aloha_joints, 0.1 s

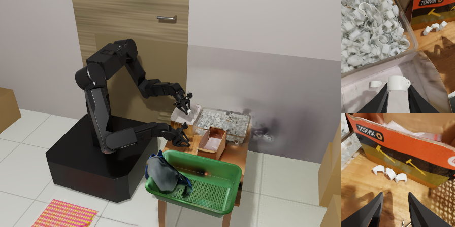R joints -34 28 61 -91 -43 -29 32, 520 -93 70, 76 30 -58, 38 -93 1, 38. L joints 14 -18 -22 109 21 8 -74, 445 140 121, 61 -23 -76, -35 -94 0, 27. Camera 911 -1466 1249, -28 78 -56, 94 34 0
[0.252, -0.323, -0.392, 1.908, 0.361, 0.139, -1.292, 0.27, -0.590, 0.484, 1.068, -1.589, -0.757, -0.510, 0.558, 0.38]

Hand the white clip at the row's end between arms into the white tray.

[0.224, -0.318, -0.419, 1.821, 0.347, 0.142, -1.207, 0.23, -0.568, 0.444, 1.060, -1.578, -0.735, -0.598, 0.564, 0.39]
